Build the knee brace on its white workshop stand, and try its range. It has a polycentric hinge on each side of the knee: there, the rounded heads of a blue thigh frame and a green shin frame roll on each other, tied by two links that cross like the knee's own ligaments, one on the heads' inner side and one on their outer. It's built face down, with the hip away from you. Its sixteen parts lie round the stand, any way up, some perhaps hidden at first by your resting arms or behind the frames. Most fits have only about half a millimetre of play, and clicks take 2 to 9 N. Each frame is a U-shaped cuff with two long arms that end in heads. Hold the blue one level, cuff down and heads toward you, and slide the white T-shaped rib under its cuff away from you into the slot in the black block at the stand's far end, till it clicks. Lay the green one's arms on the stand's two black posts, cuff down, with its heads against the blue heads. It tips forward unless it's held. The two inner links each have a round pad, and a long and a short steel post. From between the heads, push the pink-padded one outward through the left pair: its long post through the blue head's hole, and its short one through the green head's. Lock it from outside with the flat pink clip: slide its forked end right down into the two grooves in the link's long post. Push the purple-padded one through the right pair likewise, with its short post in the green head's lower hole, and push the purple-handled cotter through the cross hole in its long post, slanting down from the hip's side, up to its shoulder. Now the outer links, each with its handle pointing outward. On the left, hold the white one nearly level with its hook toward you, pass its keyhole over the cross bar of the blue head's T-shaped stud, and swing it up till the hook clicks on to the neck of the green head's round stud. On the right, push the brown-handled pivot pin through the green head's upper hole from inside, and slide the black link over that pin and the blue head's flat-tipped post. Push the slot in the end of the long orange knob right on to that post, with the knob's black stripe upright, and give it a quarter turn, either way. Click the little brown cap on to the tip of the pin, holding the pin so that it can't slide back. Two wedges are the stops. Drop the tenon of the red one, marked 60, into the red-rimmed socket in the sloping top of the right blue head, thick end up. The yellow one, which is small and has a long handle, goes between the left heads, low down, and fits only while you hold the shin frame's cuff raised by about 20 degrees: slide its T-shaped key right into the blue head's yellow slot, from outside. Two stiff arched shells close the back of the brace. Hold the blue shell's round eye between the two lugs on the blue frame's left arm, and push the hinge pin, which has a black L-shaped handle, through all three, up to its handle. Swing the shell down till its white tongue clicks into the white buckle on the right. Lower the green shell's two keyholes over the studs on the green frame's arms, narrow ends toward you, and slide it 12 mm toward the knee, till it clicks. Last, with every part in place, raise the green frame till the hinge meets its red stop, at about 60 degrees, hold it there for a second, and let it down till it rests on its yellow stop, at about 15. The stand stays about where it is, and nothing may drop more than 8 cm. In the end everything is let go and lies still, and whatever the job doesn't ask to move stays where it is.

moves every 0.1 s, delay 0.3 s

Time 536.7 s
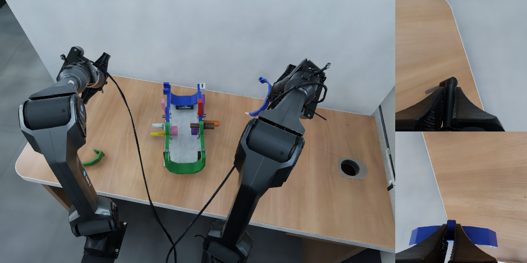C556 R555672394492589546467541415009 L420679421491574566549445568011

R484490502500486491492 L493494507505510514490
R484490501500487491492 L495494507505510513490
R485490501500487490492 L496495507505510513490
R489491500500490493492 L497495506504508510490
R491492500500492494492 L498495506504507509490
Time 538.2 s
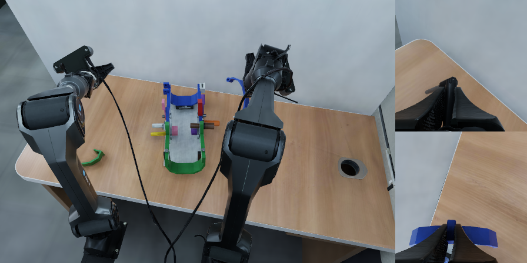C556 R538668397499591541517541410009 L415678424485563577586470541011

R500495499 L500497503
R500495499 L500498502
R499496499
R499498499
hold
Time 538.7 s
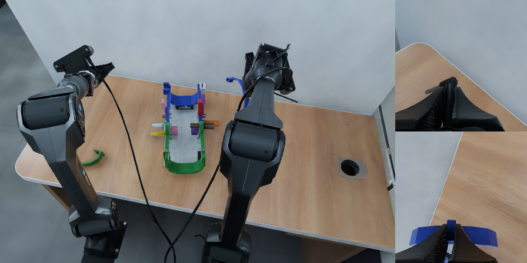C556 R538667397499591541519541411009 L415677425485561578587470540011

hold
hold
R491497501500494495492 L502499501501505506490
R483494502500487491492 L502498502502510512490
R476491503501482487492 L505497503503515517490
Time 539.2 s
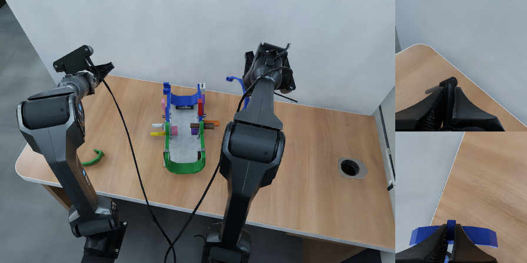C556 R538666397500591542520541411009 L414677425484560578587470540011

R474490503501481486492 L507496503504517518490
R475489503501481486492 L509497503504518518490
R476489503501481486492 L510497503504517517490
R476488503501481485492 L511497502504517517490
R476486502502481485492 L513497501505518517490
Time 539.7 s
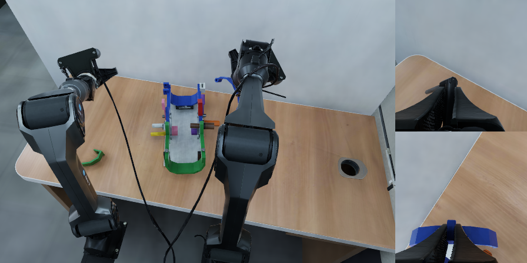C556 R530663398504590543542537417009 L416676426487555582596486524011

R475485502502481485492 L515498499505519517490
R475484501502481485492 L516499499505519517490
R475484501503481485492 L518499497505519517490
R475483501503481485492 L520500497505520516490
R475482501504481485492 L522500495505520516490
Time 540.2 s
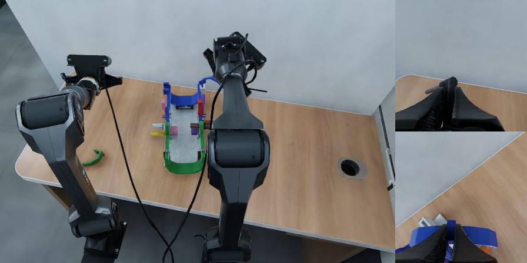C556 R519658398509588546570527434009 L422676426497548588600507499011

R475482500504481484492 L523500494505520515490
R475481499504482484492 L524501492505520514490
R475481499505482485492 L525502490506521514490
R474480499505482485492 L527502488506521513490
R474479498505482485492 L528503486506521513490
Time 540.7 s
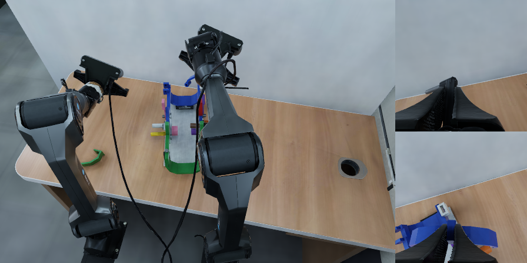C556 R508652398513584553589513457009 L430676424513543589592528473011

R473478498506482484492 L529503484506521512490
R473477497506482484492 L529503482507522511490
R472477496507483484492 L529503480507522510490
R472476496507483485492 L530503478507523509490
R476492508506488488492 L529504477507522508490
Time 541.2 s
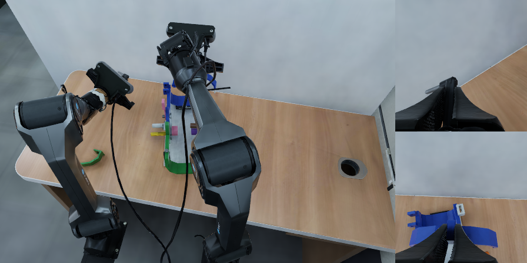C556 R497644397515577562598495483009 L442677419533539586574546451011

R481509521505492492492 L528504476507521507490
R487516524503496496492 L521503481505515505490
R490526528502498498492 L519502481505514504490
R491530530 L519502479505514504490
R493530530 L518502479505515503490
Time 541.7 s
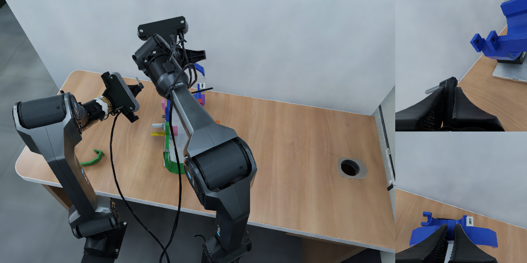C556 R486640400515569570597477502009 L455678409556536575549559436011

R496527527 L519501476505516503490
R498521522 L518501477505515502490
R499516518 L517501478504513502490
R499511514 L512501484503510501490
R501508510 L511501488503508501490
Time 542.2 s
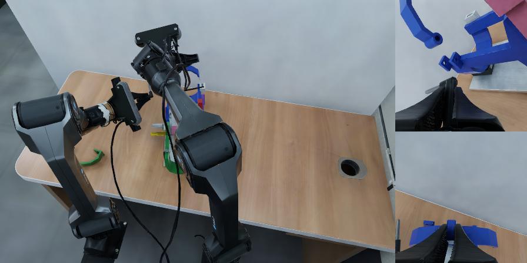C556 R483651408515569570597476504009 L462679400569534564532565431011

R502507508 L510501490503506501490
R503507507 L510502492502505500490
R503508507 L509503493501504500490
R503509506 L509502494501505500490
R504510505 L510502493501505500490
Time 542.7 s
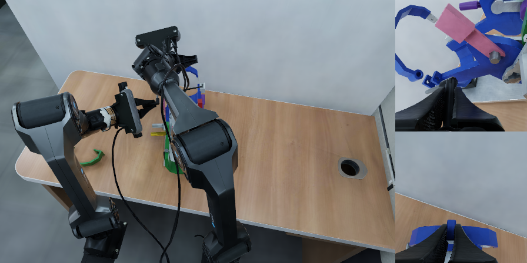C556 R482654411514568572597476503009 L466679394575532557524568431011

R504511505 L510502493501505500490
R504510505 L509502494501504500490
R503509504 L507502496
R503508504 L504501498
R503508503 L503501499
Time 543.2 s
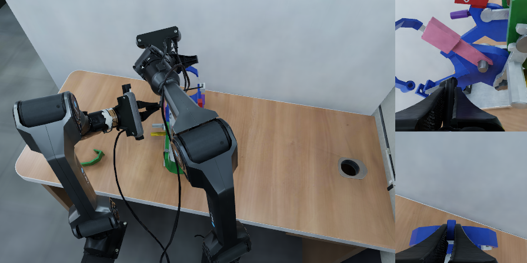C556 R483654411514568572597476503009 L469679392578531554520569430011

R503508503 L503501499
R503508503 L502501499
R503506503 L502501499
R502504502
hold
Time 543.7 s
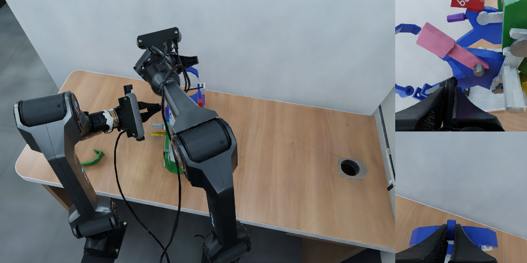C556 R483655412514568572597476503009 L470679392579531552519569430011

hold
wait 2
R500502500500500502492
R500504501
R500504501
hold
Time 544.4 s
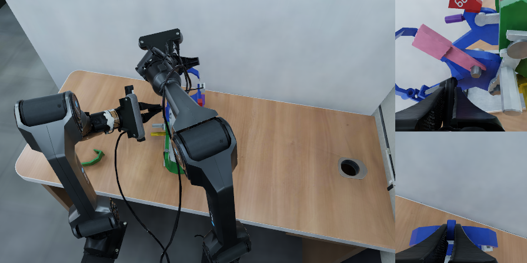C556 R484657413514568572597477502009 L471680391580531552519569430011

hold
hold
hold
R500502499
R501503499
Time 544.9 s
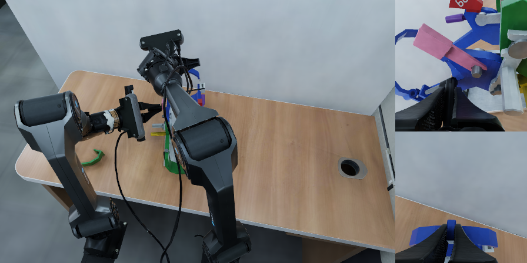C556 R484658413514568572597478502009 L470680392579531552519569430011

R502504500
R502505500
R502503499
R501502499
hold
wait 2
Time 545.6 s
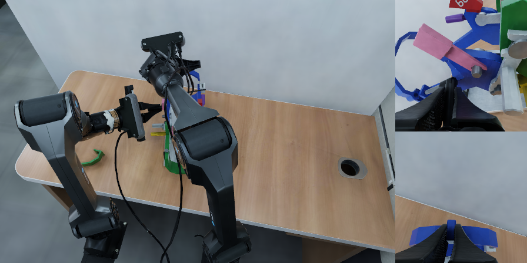C556 R484659413513569572598479502009 L470680392579531552519569430011

R502502500
R503504500
R504506500
R505507500
R504505500
R502503499
R501501499
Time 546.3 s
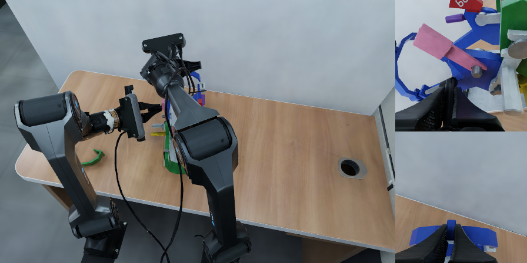C556 R485661413513568572598479502009 L470680392579531552519569430011

hold
hold
hold
R501500499
R502500500
hold
hold
hold
hold
R501499499
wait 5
R500499499501500501492 L501501503
L503502505501499500490
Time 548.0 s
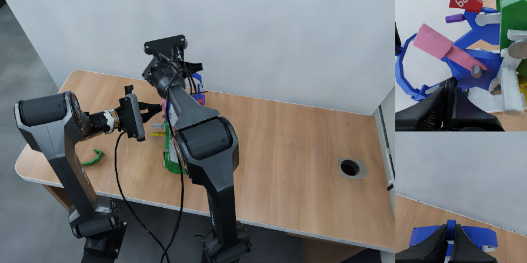C556 R486662413513568572598479502009 L470680392579531552519569430011

L504503507
R499498500 L502502508
R499498500 L500501506
L499500505
L498500504
L498500504
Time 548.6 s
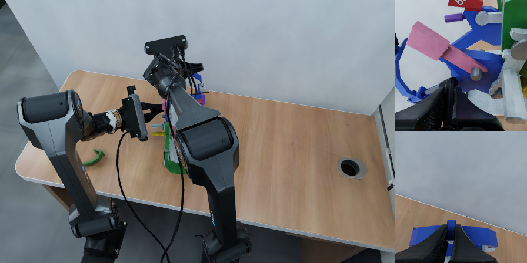C556 R486662413513568572598479502009 L472681392580530552520569430011

L498500504
L498500503
L499500502
L499501501
hold
hold
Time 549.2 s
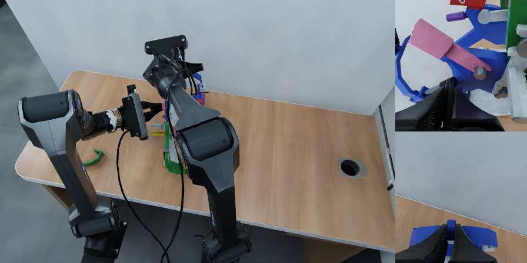C556 R486661413513568572598479502009 L472680393579530553520570431011

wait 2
L500500501
L500500502
L500500503
L500500503
L500500503
L500500503
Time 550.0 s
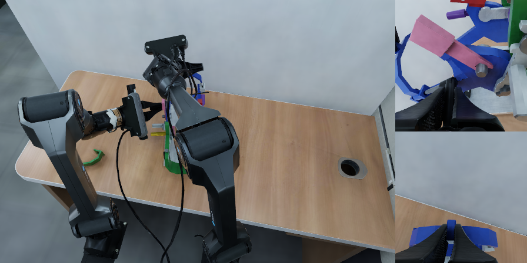C556 R486661413513568572598479502009 L472681394579530553519570431011

L500500502
hold
hold
hold
L500500503
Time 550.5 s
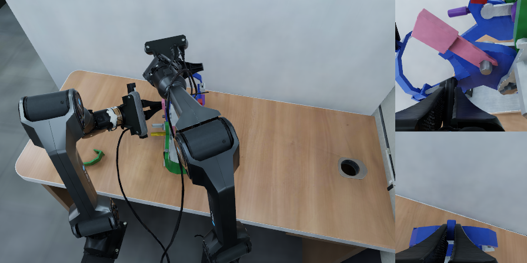C556 R486661413513568572598479502009 L472681395579531553519570431011

L500500504
L499500506
L499500506
L499500504
L499500502
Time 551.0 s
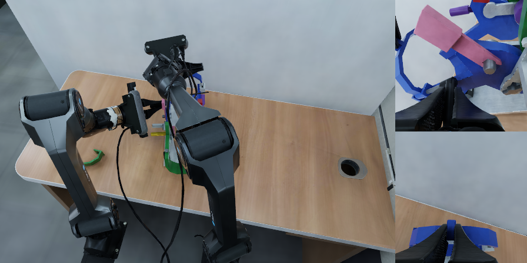C556 R486661413513568572598479502009 L472681396579531553520570431011

hold
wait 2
L499500505
L499500508
L500500507
L500500506
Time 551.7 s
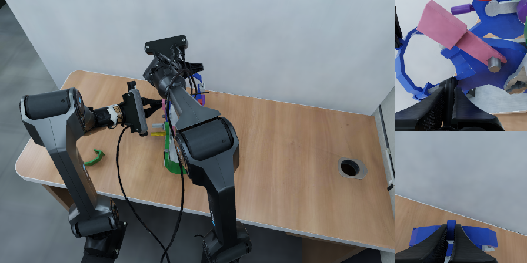C556 R486661413513568572598479502009 L472681397579530553519570431011

L500500506
L500500505
L500500506
L500500507
L499500506
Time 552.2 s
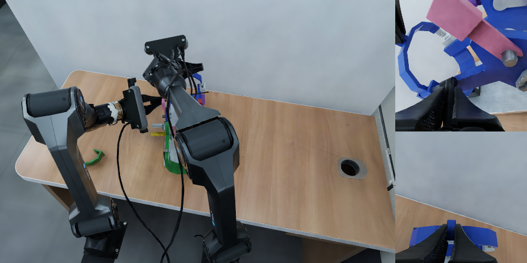C556 R486661413513568572598479502009 L471681400579530553519570431011

L500500503
hold
hold
hold
L500500504
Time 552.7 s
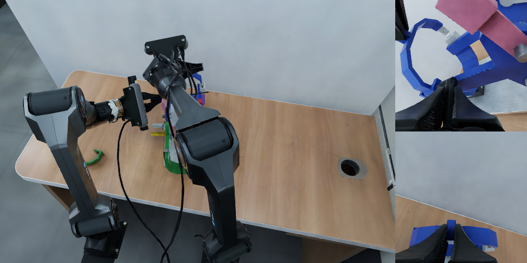C556 R486661413513568572598479502009 L471681402579530553519570431011

L499500506
L499500508
L499500508500501500490
L499500505
L499500503
L499500502
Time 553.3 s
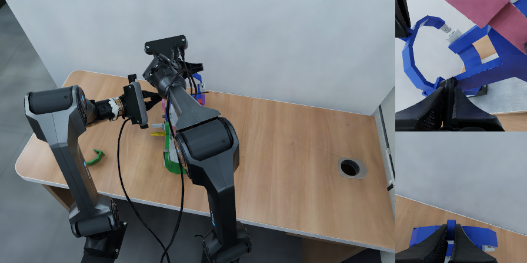C556 R486661413513568572598479502009 L471681404579530553519570431011

L499500502
L499500502
L499500502
L499500502
L499500502
L499500502
L499500502
L499500502
L499500502
L499500502
L499500503501499500490
L499500503
L499500504502499500490
L499501504
L499500504
L498500504
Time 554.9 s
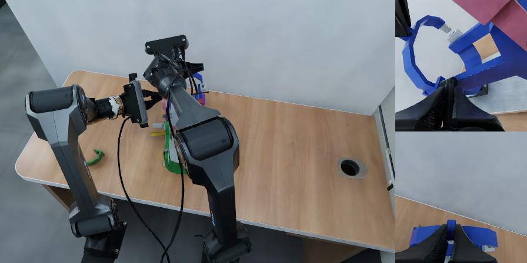C556 R486661413513568572598479502009 L472681405580530551518570431011

L498500503
L498500503
L498500503
L498500503
L498500503
L498500503
L498500503
L498500503
L498500503
L498500503
L498500503
R501501500500499502492 L498500503
R503502500500500504492 L498500503
R504503501499500506492 L498500503
R503503501499500507492 L498500503
R503503501499499507492 L498500503
R503503501499499507492 L498500503
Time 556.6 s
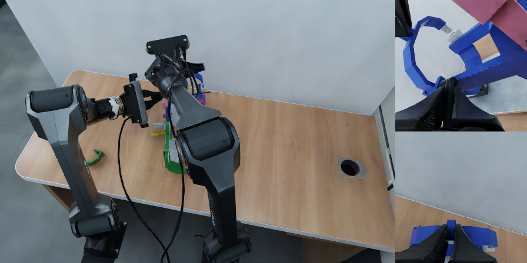C556 R487662413512569572598481502009 L472681405581529551518570431011

R502502501500500505492 L498500503
R501501500500500503492 L498500503
L498500503
L498500503
L498500503
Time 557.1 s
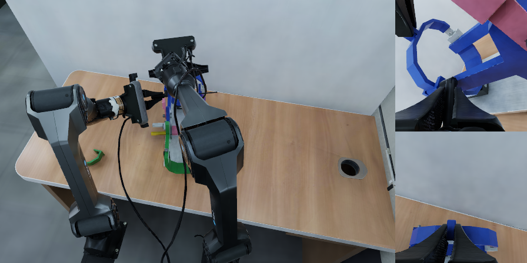C556 R488663413507570571599488502009 L472681405581529551518570431011

L498500503
L498500503
L498500503
L498500503
L498500503
L498500503
L498500503
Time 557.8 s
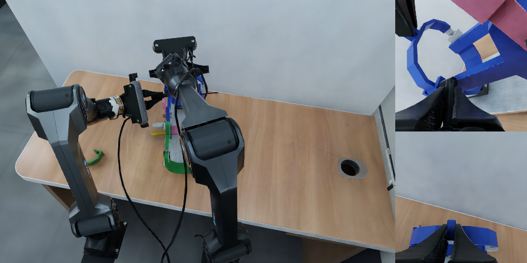C556 R488663413506570571599490502009 L472681405581529551518570431011

L498500503
R501501500500500502492 L498500503
R502502500500500505492 L498500503
R503503501500500506492 L498500502
R503504501500500507492 L498500503
R504504500500500507492 L498500503
R504504500500501508492 L498500503
R503503500499501506492 L498500502
R501502501499500503492 L498500502
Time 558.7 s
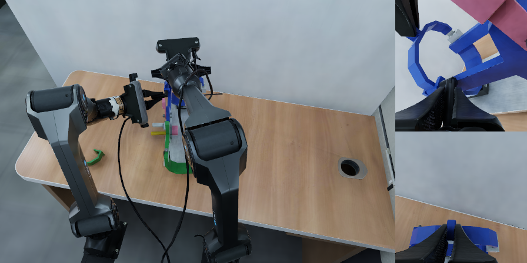C556 R489663414502570571600495503009 L472681405581529551518570431011

L498500502
L498500502
L498500502
L498500502
L498500502
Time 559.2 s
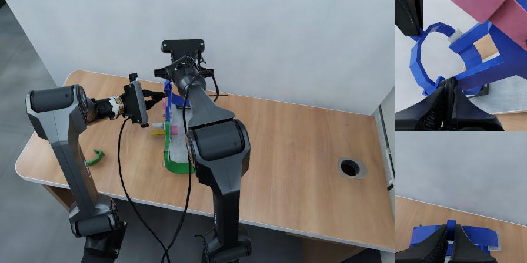C556 R490664413498571571600501503009 L472681405581529551518570431011

L498500502
L498500502
L498500502
L498500502
L498500502
L498500502
R500501500 L499500501
R500501499 L500500500500500500490
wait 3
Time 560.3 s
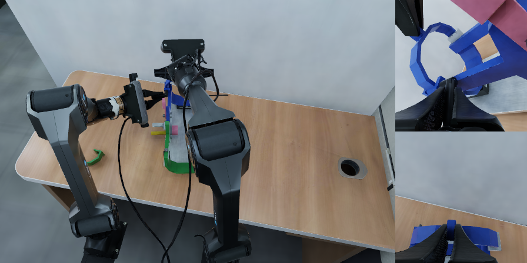C556 R490664414498571570600501503009 L472681405581529552518570431011

hold
R500501499500500500514 L500500500500500500514
R500501499500500500514 L500500500500500500510
R500501499500500500510 L500500500500500500507
R501503500 L503500494
R501503500 L504500494
R501503500 L504500494
R500502500 L503500494
L503500494
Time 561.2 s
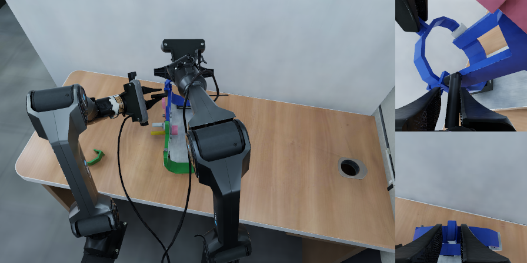C556 R490664413497571571600502502021 L471681407579530554520571432021

L503499495
L502499496
L501499497
hold
hold
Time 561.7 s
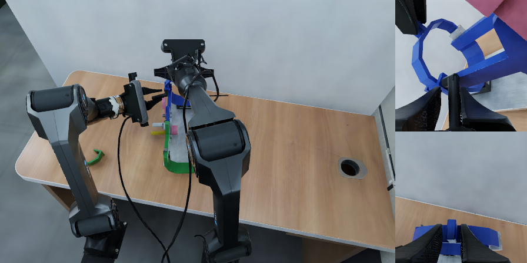C556 R490664413497571571600502502021 L471681406580530553519571432021

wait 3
L491502501499497502500
L482504501499494505500
L478506501498493506500
L476508502498492508500
L475509502498492508500
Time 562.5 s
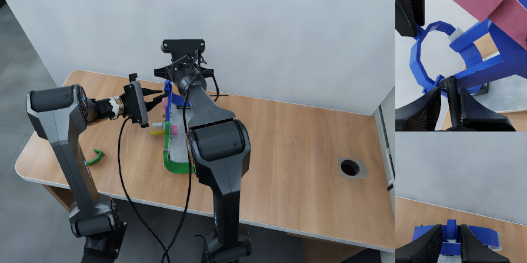C556 R490664413497571571600502502021 L471681405580530552519570431021

L474509502498492509500
L472509504499491511500
L471508506499489512500
L473506509501489514500
L475503512503489514500
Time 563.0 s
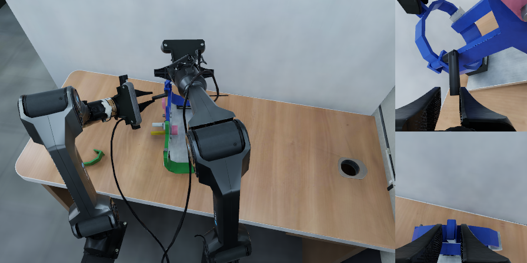C556 R490664413497571571600502502021 L463683405572537559520570431021

L474501514504489515500
L474500513504489515500
L471499512503488515500
L470498511503487516500
L466497509502485518500
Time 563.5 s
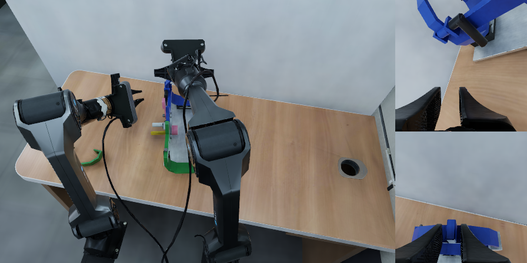C556 R490664413497571571600502502021 L453684408557546568517575436021

L463497508501484519500
L461496504499484520500
L459496500498484520500
L459495494496483519500
L459495490495483519500
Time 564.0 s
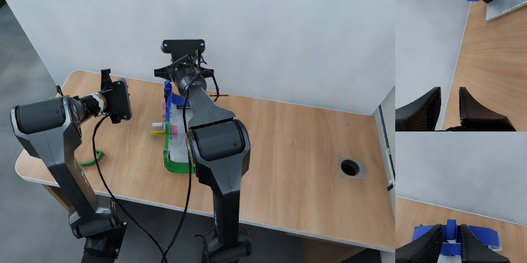C556 R490664413497571571600502502021 L441682412533553578511580441021

L460496484492483518500
L461497479491483517500
L464498472488484516500
L466499467486484515500
L472501460483485512500
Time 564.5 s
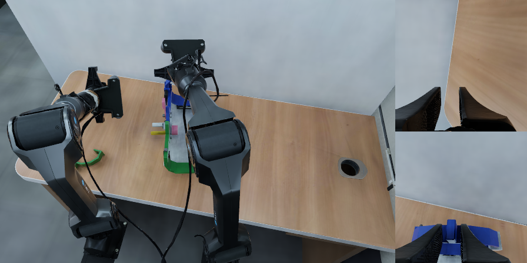C556 R490664413497571571600502502021 L425680409501561579504579439021

L476502456482486510500
L484503466486490507500
L490504464485492505500
L493504460484493503500
L495504462485494503500
